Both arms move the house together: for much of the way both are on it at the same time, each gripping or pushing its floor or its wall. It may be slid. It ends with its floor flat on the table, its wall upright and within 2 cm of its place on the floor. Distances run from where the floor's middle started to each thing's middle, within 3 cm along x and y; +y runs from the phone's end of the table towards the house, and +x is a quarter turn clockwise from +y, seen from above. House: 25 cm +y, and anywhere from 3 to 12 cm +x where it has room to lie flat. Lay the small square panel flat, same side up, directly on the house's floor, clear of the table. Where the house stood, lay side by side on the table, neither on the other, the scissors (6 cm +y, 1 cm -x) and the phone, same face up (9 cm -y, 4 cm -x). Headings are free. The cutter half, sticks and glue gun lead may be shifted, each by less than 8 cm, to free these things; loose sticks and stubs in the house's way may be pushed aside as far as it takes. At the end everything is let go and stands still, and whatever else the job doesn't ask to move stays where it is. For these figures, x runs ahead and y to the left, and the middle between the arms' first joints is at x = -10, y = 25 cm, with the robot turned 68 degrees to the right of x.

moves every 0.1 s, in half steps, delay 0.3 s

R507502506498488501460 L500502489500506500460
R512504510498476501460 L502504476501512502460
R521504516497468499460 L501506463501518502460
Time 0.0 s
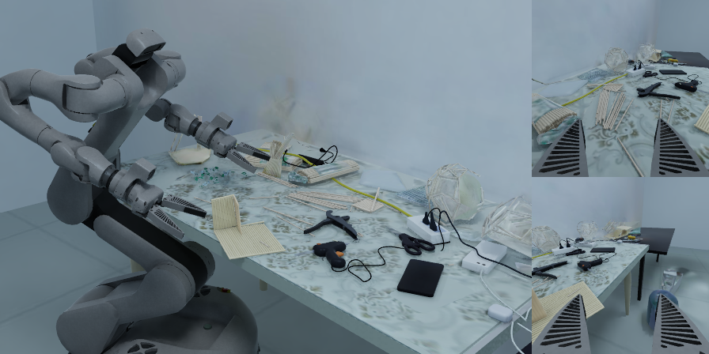C520 R455669625587538468464503407119e320598699 L499668745586539467463501407119e355593800

R524504519497464499477e469564415 L502504454502524499460
R527504520496462499486e472564400 L504504452502526499460e532540546
R528504524496460499500 L506506451501524502460e537544548
R527504522496460499500 L502506448501526502474
R527504520496460499500 L504504447502526499495
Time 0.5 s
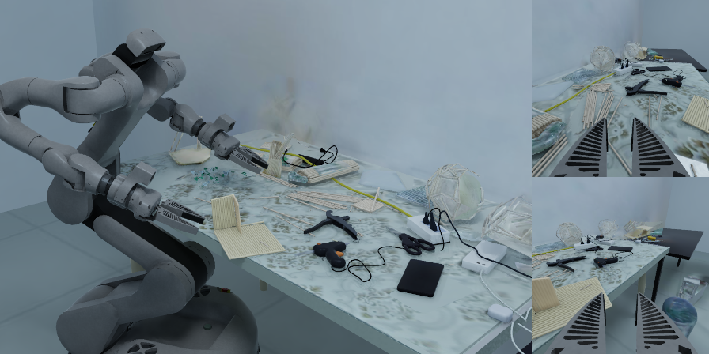C520 R458669627591538485484501401052e316607690 L499669739581540457453502412041e357597804

R527504520496460499500 L505504449502526499500
R526504518496460499500 L503506450501526502500
R526502518496460499500 L504506452503524501500
R526502518496460499500 L504508452503524501500e570548545
R525502516495460498500 L504508452503526501500e578544544
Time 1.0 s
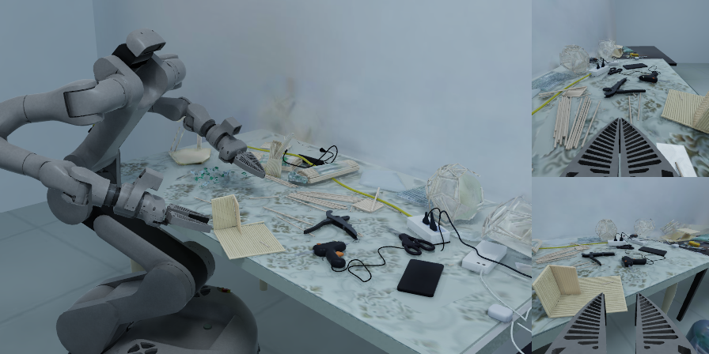C520 R464671633590539520522497403051e315623661 L500671726568542440433502426000e368611815

R525502516495462498500 L504508452503526501500
R527498516495462498500 L504506452502526499500
R525498516495460498500 L504506454502526499500
R525500516496460499500 L504506454503526501500
R527500516495460498500 L507506455503524501500
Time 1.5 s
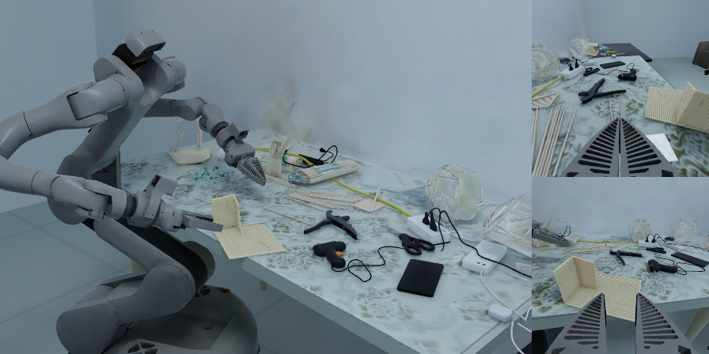C520 R468673638578540548554495416051e325633635 L500673715552544427418502442000e386623825

R527498516493460498500 L507506455504524499500e599520521
R526496514493460498500e589476406 L504506454502526499500e602514518
R526496514495460498500e596462407 L504508454502526499500
R524502513493460498500 L508506457504524501500
R528498507490460497500 L508506457504524501500
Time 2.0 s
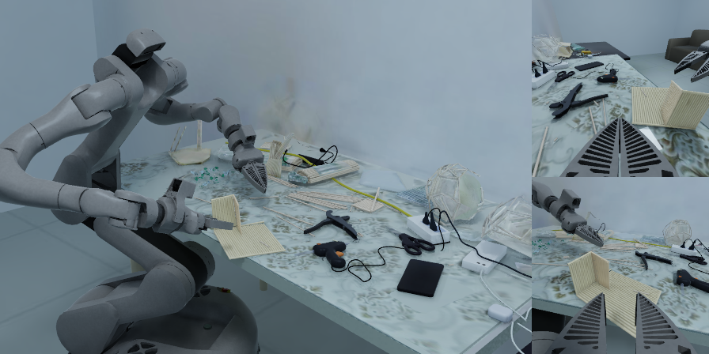C520 R473675643557542570579493440051e344635612 L500675703535546418408502462000e408631830

R532492505492460495500 L510504456504526499500
R536486500491462493500 L510504456502526499500
R545476494488460491500e626528473 L512502457501524497500
R549474501490456491500e646488462 L514500457501524497500
R553474506492450490500e671434450 L514498457501524497500
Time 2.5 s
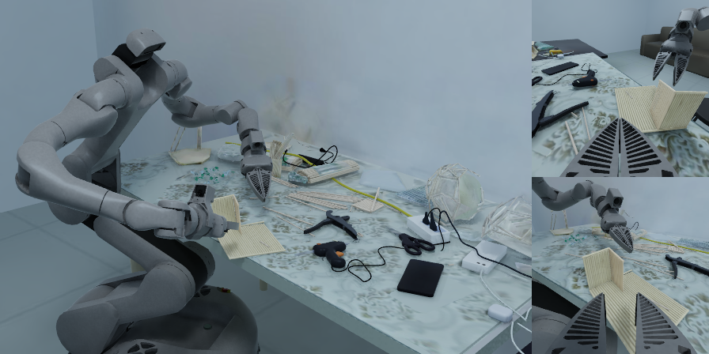C520 R475679649529544585595495470051e368627594 L500678691514548414401500484000e433633830

R555472504490444489500e704380447 L517498453503524497500
R556470501488436490500e745332455 L517502447501524497500
R552470496483430489500e783286471 L519506448501514496500
R544476482475426490500e812242492 L521508452500506494500
R535484455464428490500e812214509 L510510462
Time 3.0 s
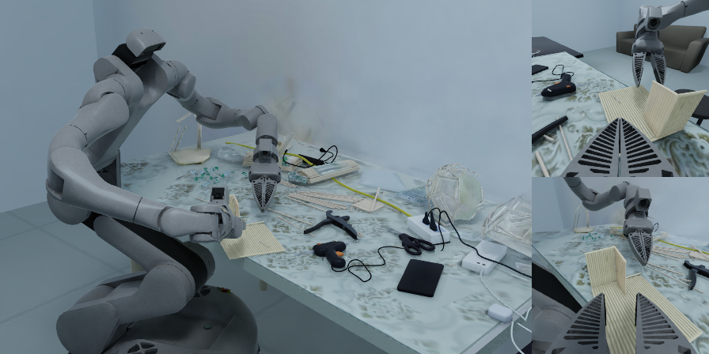C520 R479681654512542590599495489051e387628590 L498682679494550414400498506000e455633824

R525494429453436487500e777214512 L510506475
R521502399441446485500e734226510 L507508485
R522506375436458483500e688240508 L505508490
R530506355436470481500e641268506 L504504494
R536498353441480479500e598308505 L504502499
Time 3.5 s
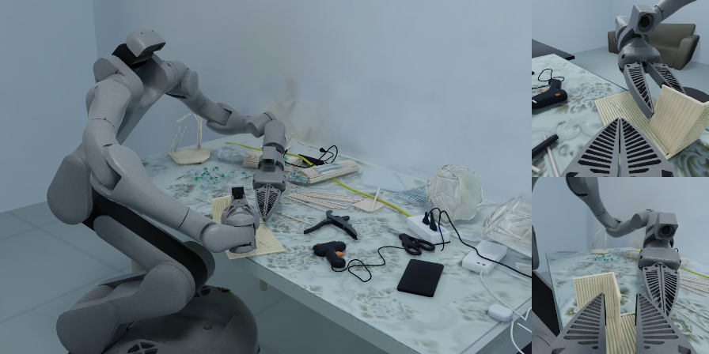C520 R482677673495524597600493507051e409626590 L500684670490550414401500512000e465637817

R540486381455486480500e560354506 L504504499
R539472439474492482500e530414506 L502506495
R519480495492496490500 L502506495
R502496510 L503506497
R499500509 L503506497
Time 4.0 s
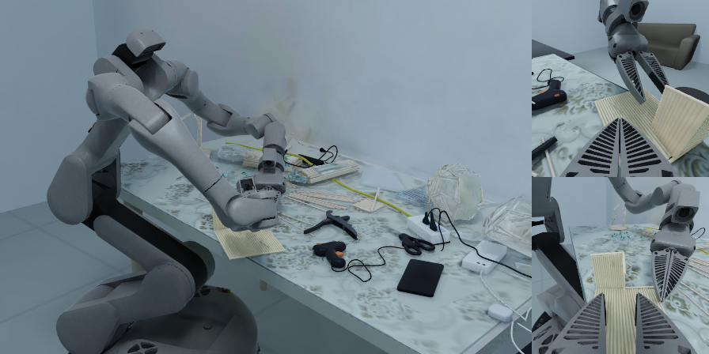C520 R483680660480548585596492527051e431598591 L500685669490550414401500512000e466638815

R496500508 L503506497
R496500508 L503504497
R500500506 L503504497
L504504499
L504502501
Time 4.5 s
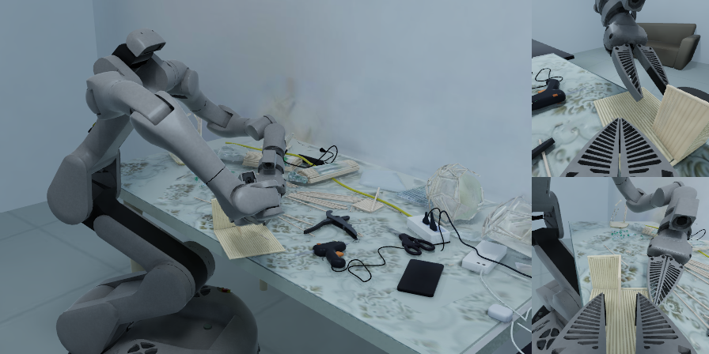C520 R484678661480550584595490528051e432593591 L500686667490550414401500512000e466639815

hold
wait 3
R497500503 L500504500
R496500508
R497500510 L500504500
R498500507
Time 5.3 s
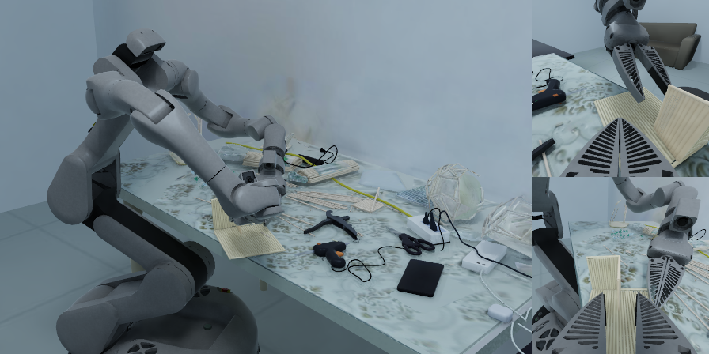C520 R484678662480550584595490528051e432593591 L500687667490550414401500512000e466639814

R498500507
R496500508 L497500499
R496500508 L497502499
R498500507
R496500508e494508496 L500502500
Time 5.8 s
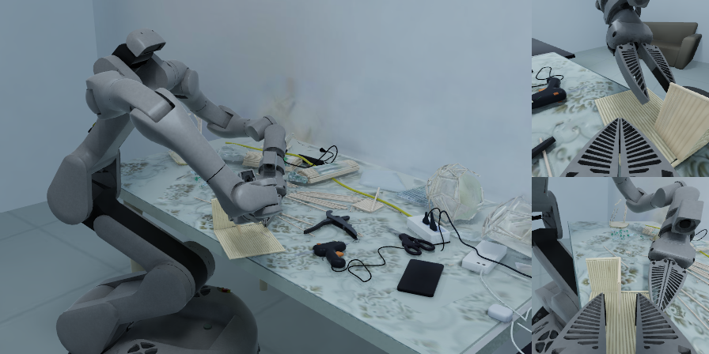C520 R483678664480550584595490528051e432592591 L500687667490550414401500511000e466639814

R497500510501500502500e492508496 L500504500
R500498511 L500504500
R495500510
R497500510 L500502500
R499500509 L497504499
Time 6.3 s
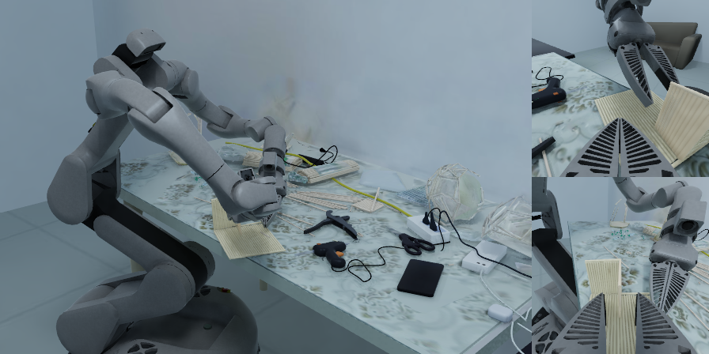C520 R482678666480551584595491528051e431592590 L501688667491550414401500511000e466639814

R499500509502502499500 L497504499
R498500507
R496500508 L502502499
R496498508 L502504499
R496498508
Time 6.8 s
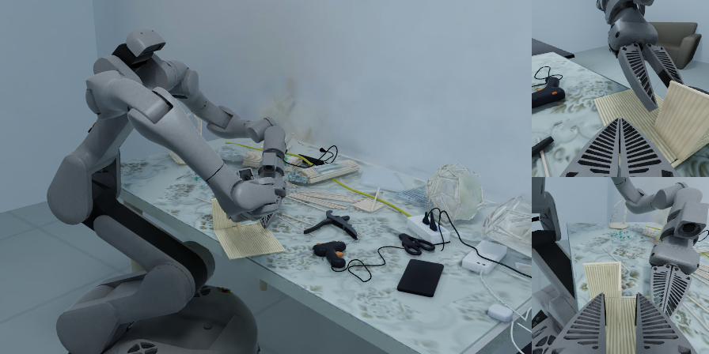C520 R482679668480550585596491528051e431592590 L500688667490550414401500511000e466639814

R498500507
R498500507 L500502500
R496500508501502502500
R497500510e490504495 L500504500
R498500507
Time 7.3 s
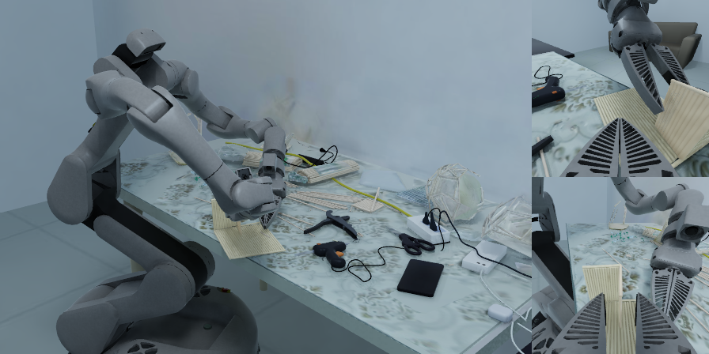C520 R481679670481549585596491527051e431591590 L500689667490550414401500511000e466639814

R499498509
R495500510 L500502500
R498500511 L500504500
R499500509
R499500504500502500481 L500506500
